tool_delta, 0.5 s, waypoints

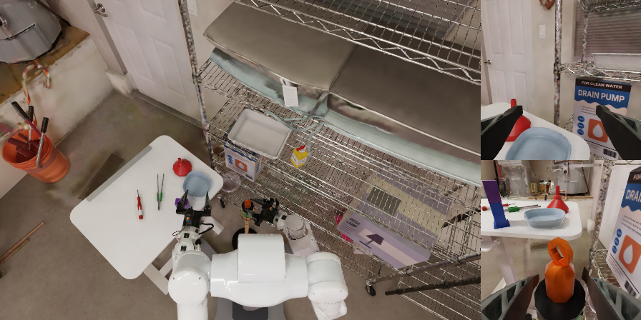R 34 1286 465, -80 31 52, 54 -1 84, 53. L -198 1143 467, 10 3 99, 99 -2 -10, 88. Camera 1297, -1 87 49, 100 1 0

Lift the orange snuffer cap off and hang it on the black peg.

R500500509500500500457
